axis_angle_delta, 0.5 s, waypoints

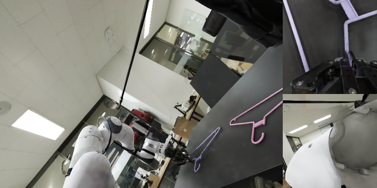R 485 299 22, -12 -58 -81, -99 17 3, 7. Camera -53 -562 327, 68 71 19, 48 -23 -85

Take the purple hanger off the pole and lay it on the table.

position: 0.1 -0.6 -0.3; rotation: -0.81 -0.39 -0.44 2.4; gripper: 0.0
